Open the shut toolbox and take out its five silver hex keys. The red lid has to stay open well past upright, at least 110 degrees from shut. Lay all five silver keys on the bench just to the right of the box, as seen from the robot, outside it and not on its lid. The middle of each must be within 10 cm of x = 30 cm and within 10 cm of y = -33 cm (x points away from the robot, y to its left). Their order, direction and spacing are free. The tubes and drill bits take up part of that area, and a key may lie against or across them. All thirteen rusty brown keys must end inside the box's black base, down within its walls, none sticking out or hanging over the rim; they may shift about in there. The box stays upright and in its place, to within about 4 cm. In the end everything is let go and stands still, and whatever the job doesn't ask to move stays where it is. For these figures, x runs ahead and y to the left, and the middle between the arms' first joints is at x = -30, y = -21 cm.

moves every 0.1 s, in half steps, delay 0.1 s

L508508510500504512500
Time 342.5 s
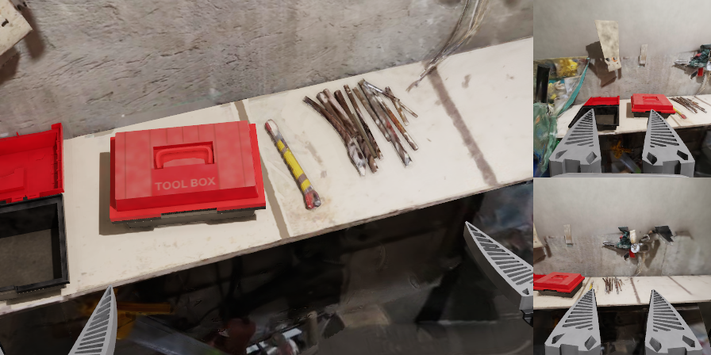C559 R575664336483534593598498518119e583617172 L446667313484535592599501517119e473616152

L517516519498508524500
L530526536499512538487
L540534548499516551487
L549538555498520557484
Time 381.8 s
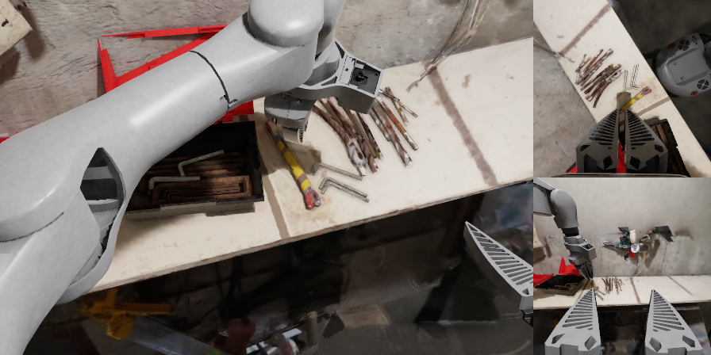C559 R575664336483534593598498518119e583617172 L507699386502598517456516412012e456595306

L386490476498576514500
L390500467494578513500e440444482
L394500467494578513500e462436485
L396486478498576514500
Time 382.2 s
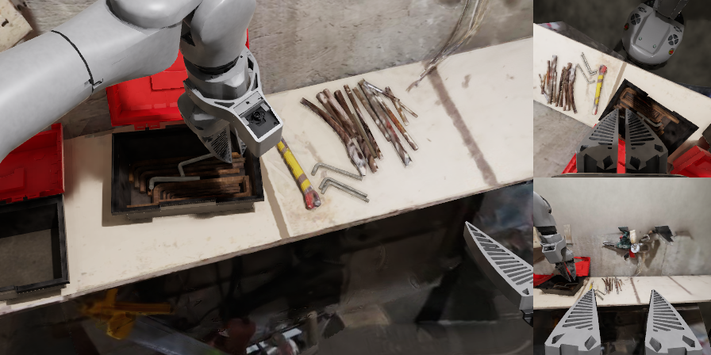C559 R575664336483534593598498518119e583617172 L487699379503599512414508450012e440585303

L401490477498576514500
L405504473496560511500
L409512474496544510500e489476494
L426520483497522506500e489488494
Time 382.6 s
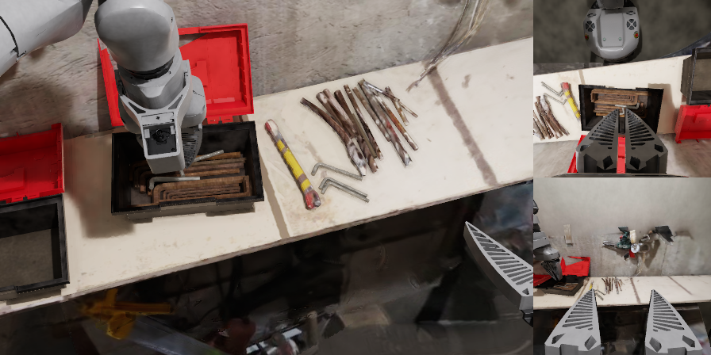C559 R575664336483534593598498518119e583617172 L469700373500600509400501492012e436580301

L441516498
L467514500
L487510496
L494504499
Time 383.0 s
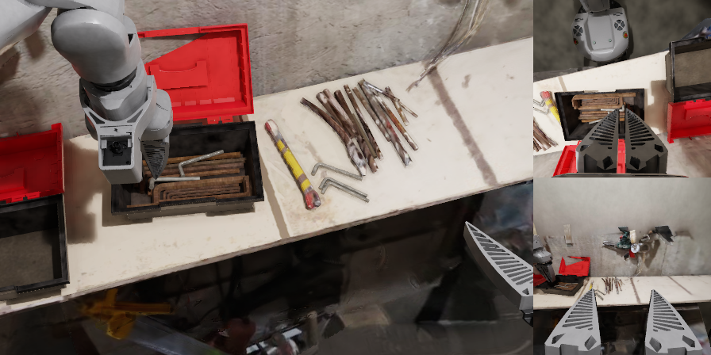C559 R575664336483534593598498518119e583617172 L462702373499600509400500495012e435579300

L494502499
L496502499
L496502499
L496502499
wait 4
L499518504498498500500
L501536506496494499500
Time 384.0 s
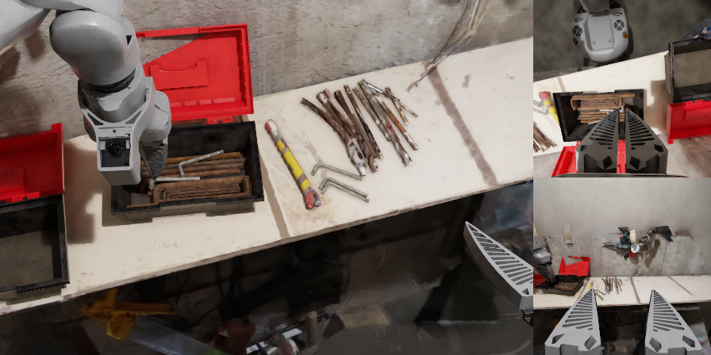C559 R575664336483534593598498518119e583617172 L461703374499600509400499494012e436580301

L508546503
L506548501
L505536497
L503524494
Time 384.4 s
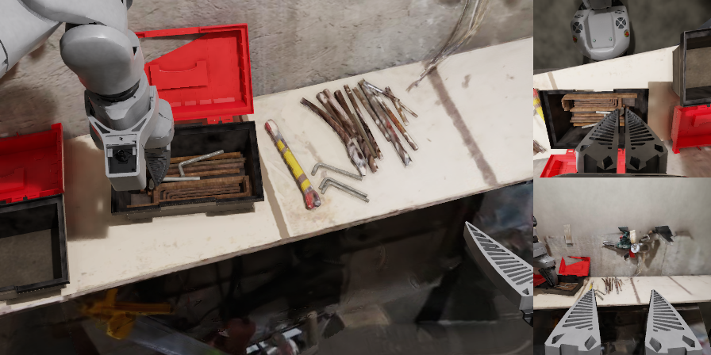C559 R575664336483534593598498518119e583617172 L462710375499600508400500492012e440584303

L502518498
L500516500
L500512498
L500512498
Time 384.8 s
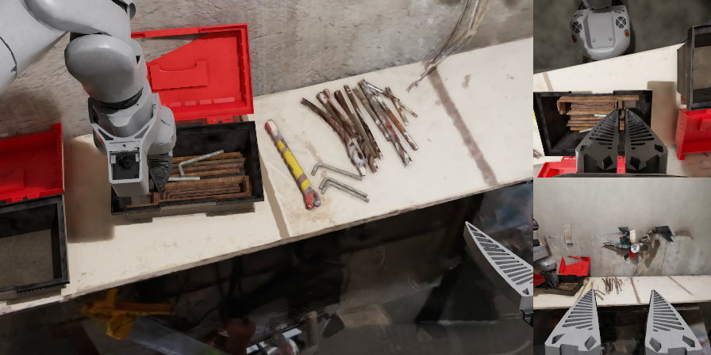C559 R575664336483534593598498518119e583617172 L462714375499600508400500492012e441586303

L500508498
L500504498
hold
hold
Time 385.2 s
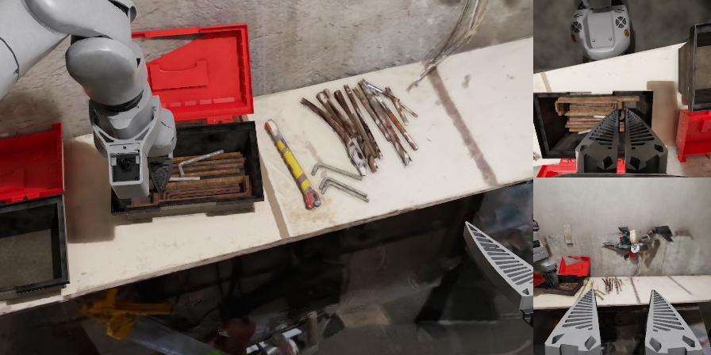C559 R575664336483534593598498518119e583617172 L462714375499600508400500492012e441586304

L500502498500500500488
L500502498500500500488
L500502500500500500495
L500502500500500500495
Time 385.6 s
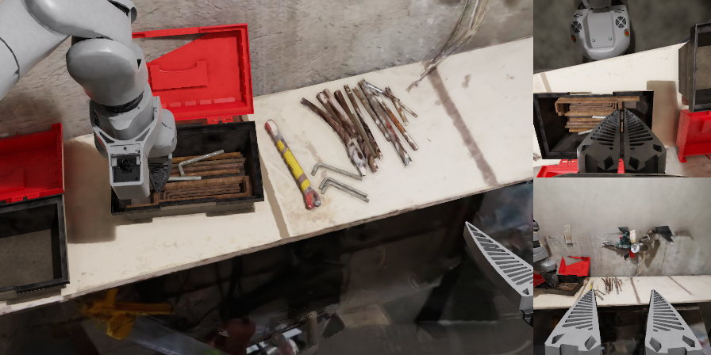C559 R575664336483534593598498518119e583617172 L462714375499600508400500492005e441586304

L500500498500500500495
hold
hold
hold
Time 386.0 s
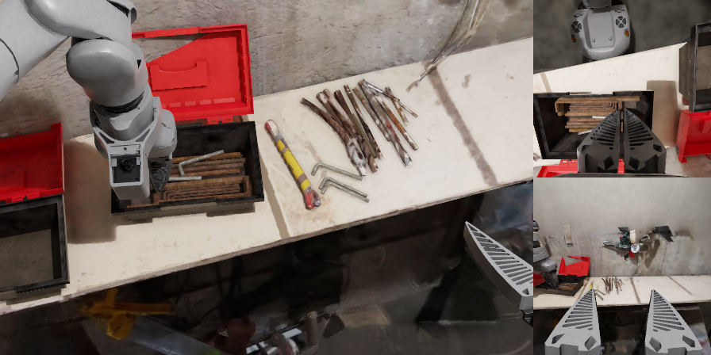C559 R575664336483534593598498518119e583617172 L462715375499600508400500492005e441586303

hold
L501488496
L503476494
L509462497
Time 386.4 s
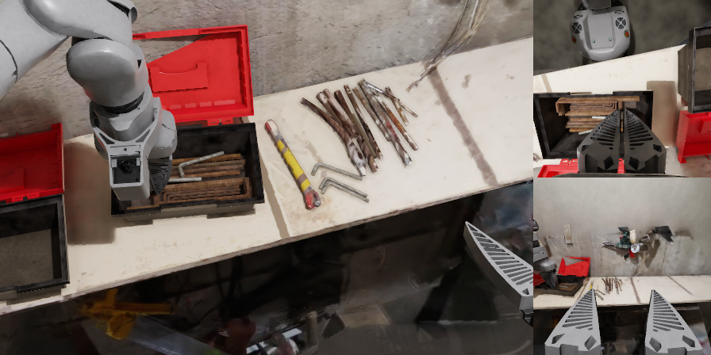C559 R575664336483534593598498518119e583617172 L462713373499600507400500492005e440585303

L512452500
L522440502
L530430503
L525438506
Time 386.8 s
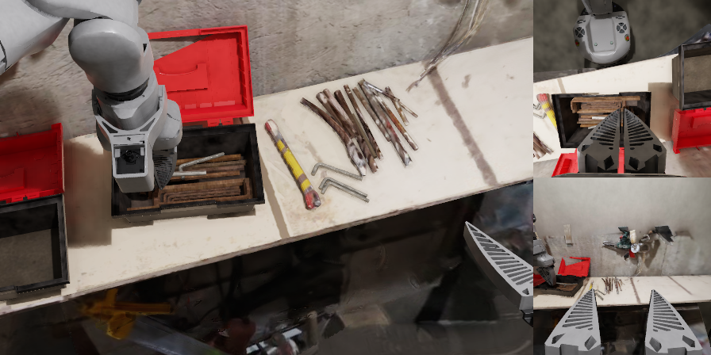C559 R575664336483534593598498518119e583617172 L466705371499600506400499492005e437581302

L517452507
L509472508
L505486507
L503494507
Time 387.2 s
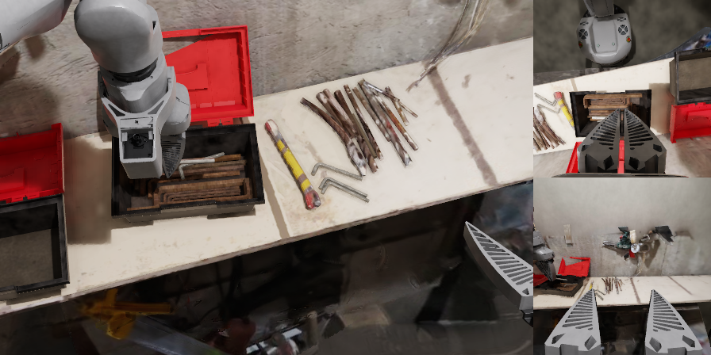C559 R575664336483534593598498518119e583617172 L468697371499600507400499492005e436577301

L503494507
L503494507
L503494507
L501496504
hold
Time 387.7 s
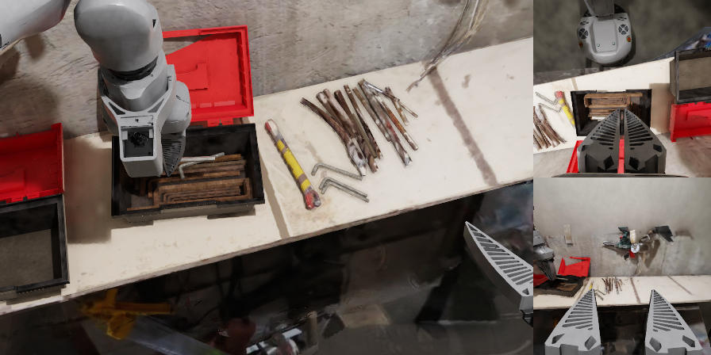C559 R575664336483534593598498518119e583617172 L469697372499600507400500492005e436577301

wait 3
L513500498500488498495
L527500497501476496495
L544500493499458496495
L557502490499446494495e506486501
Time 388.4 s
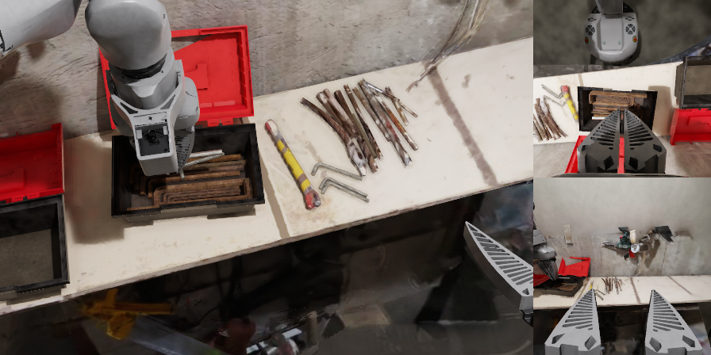C559 R575664336483534593598498518119e583617172 L473696372500600508402502479005e436576301

L567504487499440494495e511478504
L570494496501436494495
L570496492501436494495
L571502488499436494495
